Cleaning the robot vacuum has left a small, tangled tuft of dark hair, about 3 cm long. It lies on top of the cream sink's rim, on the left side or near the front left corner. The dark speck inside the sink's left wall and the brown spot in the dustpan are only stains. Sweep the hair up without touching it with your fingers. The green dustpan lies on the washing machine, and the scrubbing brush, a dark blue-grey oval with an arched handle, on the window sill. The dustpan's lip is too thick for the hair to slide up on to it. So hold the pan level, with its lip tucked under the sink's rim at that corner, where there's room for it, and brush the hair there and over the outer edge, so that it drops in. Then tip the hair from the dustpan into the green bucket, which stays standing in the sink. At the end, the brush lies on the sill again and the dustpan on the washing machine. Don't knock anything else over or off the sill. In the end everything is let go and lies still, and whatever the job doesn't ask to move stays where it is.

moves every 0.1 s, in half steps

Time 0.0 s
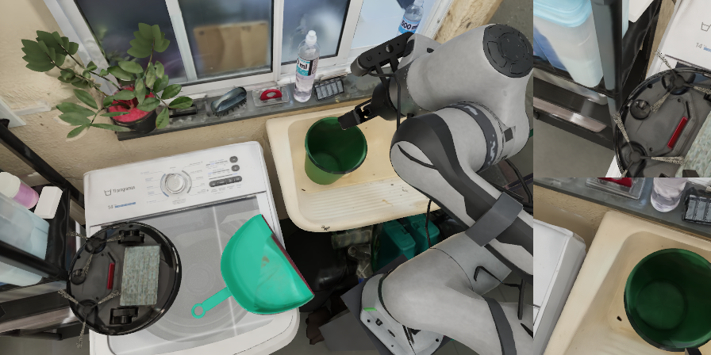C563 R551644370477588542586498550089e615599232 L385643264473587541584500555088e480601147

R478512517500488494467 L521516506497514503472
R455524532501474486467 L542534514494530504472
R455522534501474486470 L542534514494528504475
R444528545501468481479 L556544515494536504485
R440528556500464478488 L563548516494540504495
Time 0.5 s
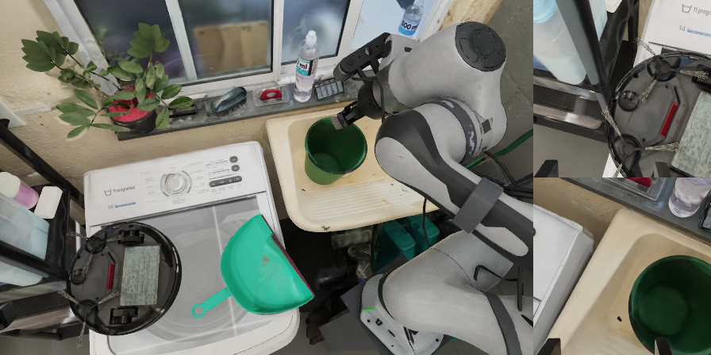C563 R545649372477589539579494561057e614593239 L390647267478589541591504542059e477601145

R451518550501470481500 L552538509496534505500
R445522554501468481500 L560542512496536505500
R440524560502462479500 L564546512495542507500
R453518550503470482500 L553538508498534506500
R447522554503466482500 L558544510498538506500
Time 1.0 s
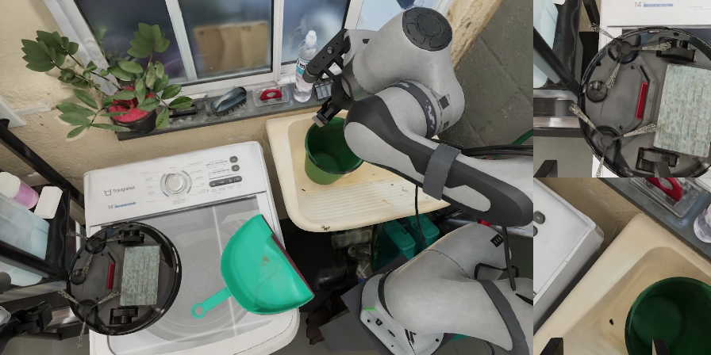C563 R535654379480592535565486575055e609582254 L399654270484590540598508521060e472603141

R442524561504462480500 L560546512498542506500
R453518550504470484500 L550538511498534506500
R446522556503466482500 L555542513498536506500
R440526560502462479500 L558546516497540507500
R453518550502470484500 L546538514500534506500
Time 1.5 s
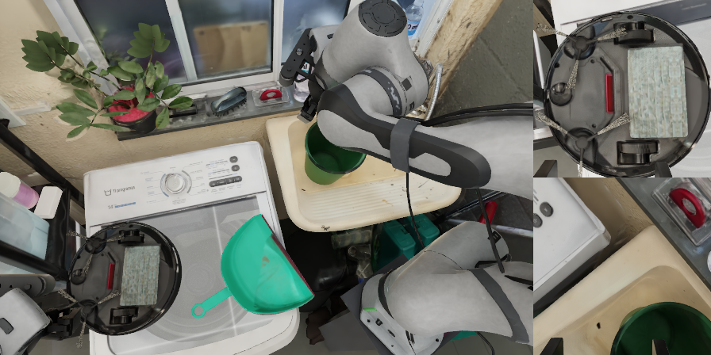C563 R526659386484594531547480586055e602576267 L409661272491592539599510498060e466603137

R446522556503468482500 L552544516497536507500
R439526562504464480500 L556548517497540507500
R452518552504470484500 L544540515498534506500
R443522557503466482500 L549548517497536507500
R439526562504462480500 L553552518495540507500
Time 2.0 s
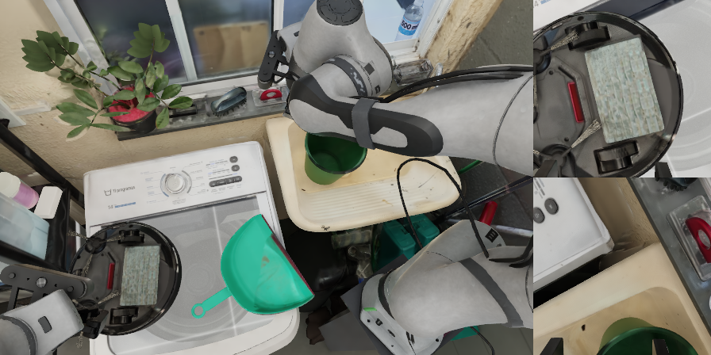C563 R516664393488595528528476593055e593573280 L418668274497593537597512477060e459602136

R452518552504468484500 L542544514497532507500
R446522556503466482500 L549552517495534507500
R442526561504464480500 L553558518495536507500
R452518552504470484500 L544548515496530505500
R446522556503468482500 L549556517496532505500
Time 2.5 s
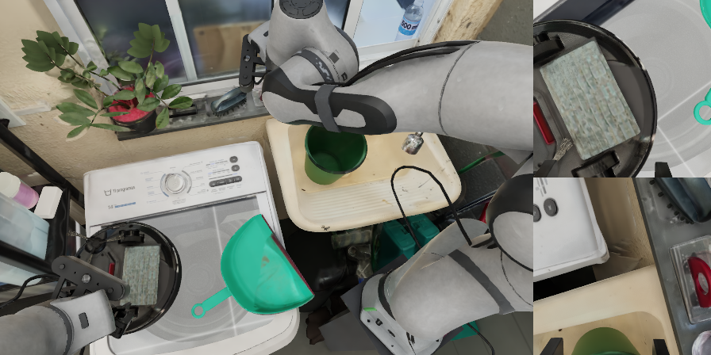C563 R507669401492596527506474596055e583572292 L427677277502594534590514458060e450598139

R442526561504464480500 L556560517495534507500
R454518553503470482500 L545552515498528506500
R449524555503470482500 L552558516496530505500e341478539
R445526560502468479500 L557564518497530503500e282502546
R453520550501472481500 L560556517499526502500e302510546
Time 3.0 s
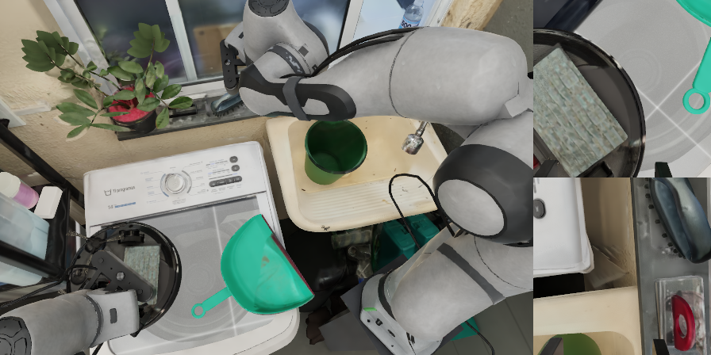C563 R497675409496596527486473595055e572575302 L433686279502596529579516441060e432593145

R448524557501470481500 L576562519499526497500
R445528560502468479500 L574564518498524499500
R449524555501472481500 L556558515497518501500
R446528563501474481500 L553568514497516503500
R442530567500474483500 L554574515497516503500
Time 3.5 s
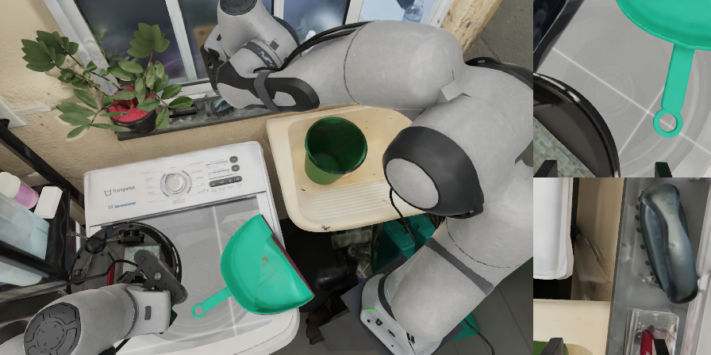C563 R488681418500596527468474591055e561581312 L446696282508596527570514430060e414589159

R443530570500474483500 L554576515497516503500
R441534574500476483500 L558582512497514503500
R440536578500476483500 L558586512496514505500e533436652
R439538579502476484500 L559590514496512505500e550440665
R455524562501482487500 L559592514496512505500
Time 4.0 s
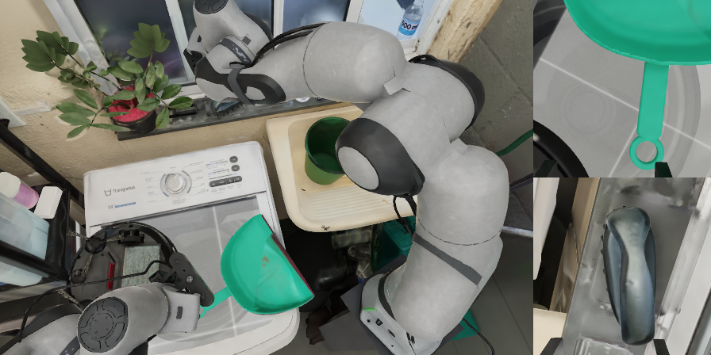C563 R478688429504596527454478586055e551590322 L457710284510597524562513423060e418578181

R473512543501488492500 L557590520496510505500
R490498526500494494500 L550586521498510506500
R499488514 L535568520498506506500
R503486508 L529560520498504506500
R504486506 L525550518499502504500
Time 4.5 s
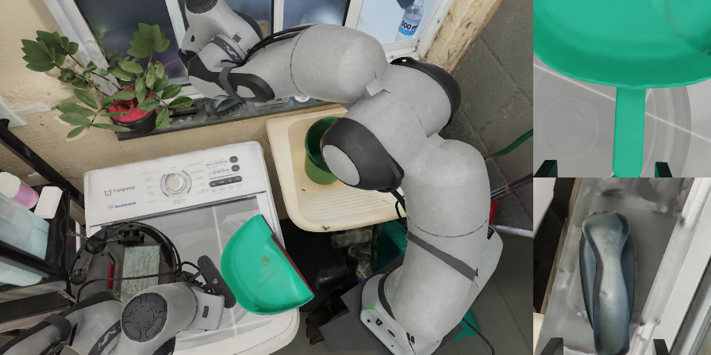C563 R475690433505596528451478584055e547594326 L465722286509597522557513419060e432573205

R503492503 L526544516499502502500
R504496501 L523538513
R502502501 L519532512500504500500
L515524510
L513520510502506501500
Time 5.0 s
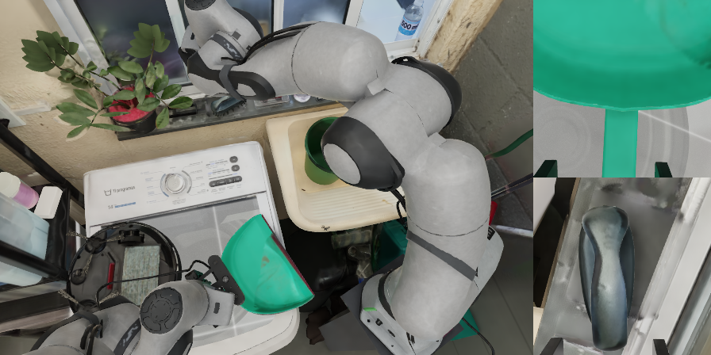C563 R475689433506596528450479584055e547594326 L469729287509597521557512418060e442574216

L512514507501506503500
L510510506
L509506505
L506506507
L509506505501504496500
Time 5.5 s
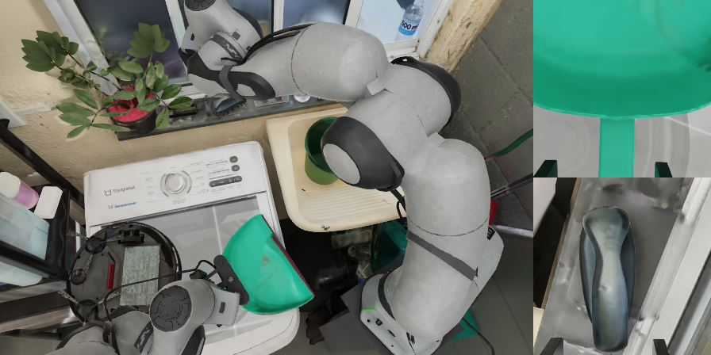C563 R475689433506596528450479584055e547594327 L470731288507598520555513417060e448575218

L507508505
L509508505e493504517
L512508502e492504516
L513508499
L514508497
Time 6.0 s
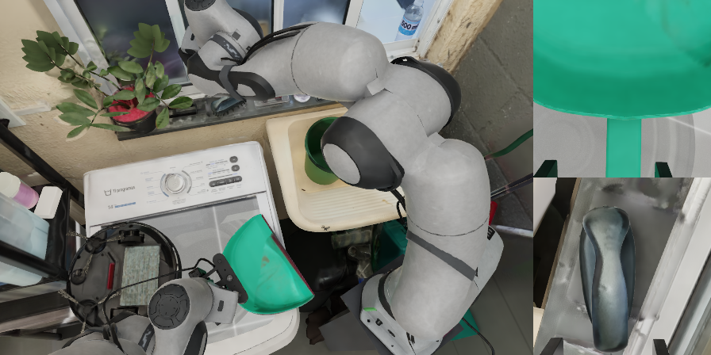C563 R475689433506596528450479584055e547594327 L470731289507598521554514417060e448575218

L514508497
L512506496
L510506497
L509506499
L509506499
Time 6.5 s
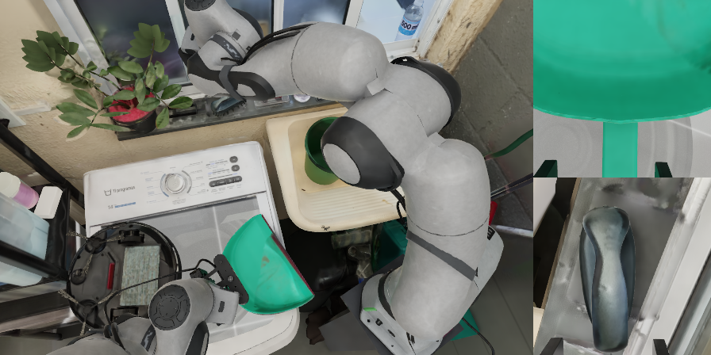C563 R475689433506596528450479584055e547594327 L470731288508597521554513417060e448575219

L507504498
L507502498
L507500498
L504500500
hold
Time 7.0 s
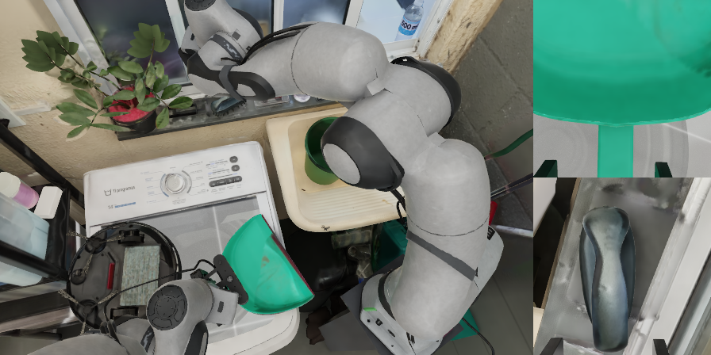C563 R475689433506596528450479584055e547594327 L471732288510597520554512417060e446575221

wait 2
L502498501e503500497
L501496503e504498495
L500494504e504498495
L499492508504500501500e505498493
L493490512e506498490
L485488516506494502500e505496487
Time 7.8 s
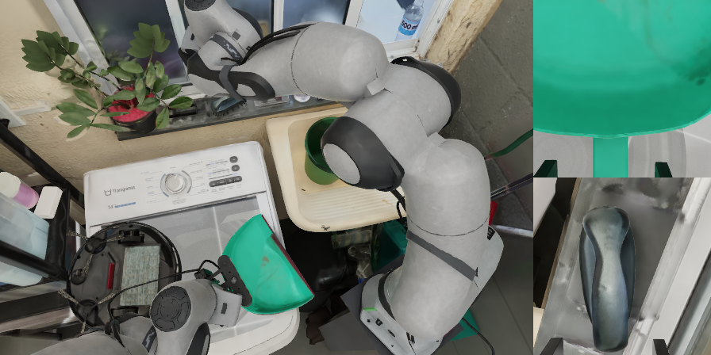C563 R475689433506596528450479584055e547594327 L473731288511597521552513415060e447575221

L480486518506494502500e506496485
L477484521505494504500e508496484
L475484520505494504500e510496485
L473486520505494504500e513496484
L471488519504494506500e515496484
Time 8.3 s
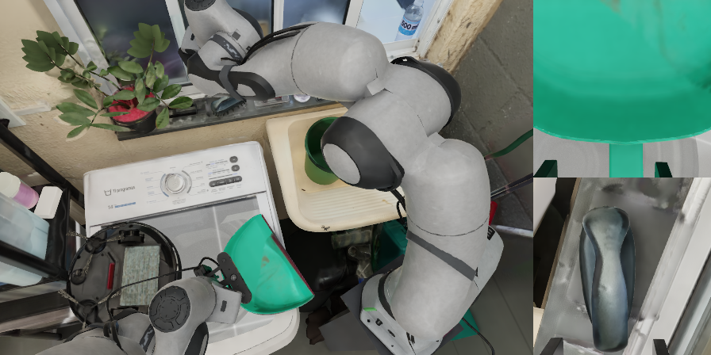C563 R475689433506596528450479584055e547594327 L473729291510596525552516416060e447575219

L472490517504494506500e518498488
L470492516503494508500e520498488
L469496514503494508500e520500493
L466500510503494508500e520500497
L467506509502494507500e521502502
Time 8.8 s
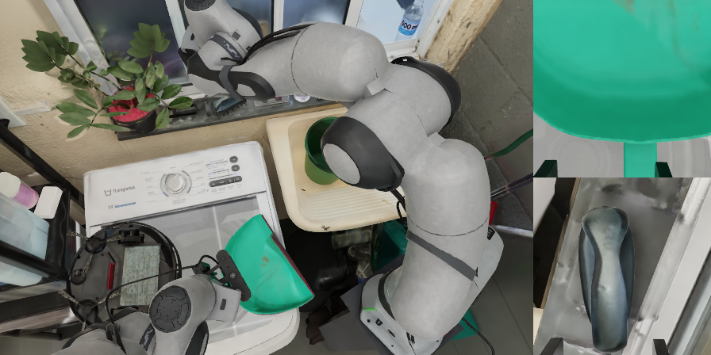C563 R475689433506596528450479584055e547594327 L472728293508596527552519417060e449575218

L468510505502494507500e519504507
L470516501500496506500e518506514
L468522498499496508500e518506520
L468528494498494506500e515508527
L472532489494494504500e509510533
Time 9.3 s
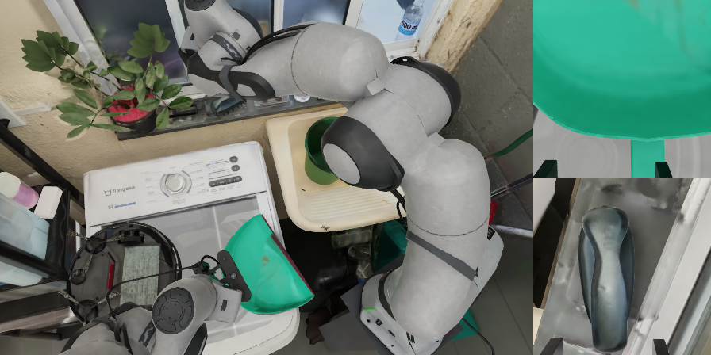C563 R475689433506596528450479584055e547594327 L471728294506596528550522416060e451575218

L474538484493494502500e505510536
L478540479491492501500e501512537
L482540476489492500500e499512536
L485540473490492498500e497510535
L488534476490494498500e495510530
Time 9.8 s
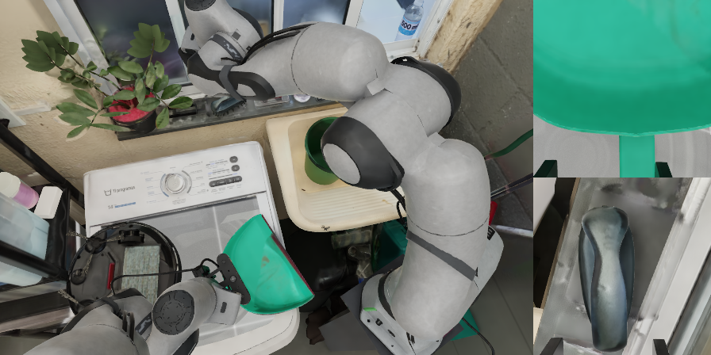C563 R475689433506596528450479584055e547594327 L471732292507596526551519416060e452576223

L490530477490494498500e492508527
L493526480490494498500e489506522
L492524482491494496500e488506519
L492522482493494497500e487506516
L489520483493494497500e488504515
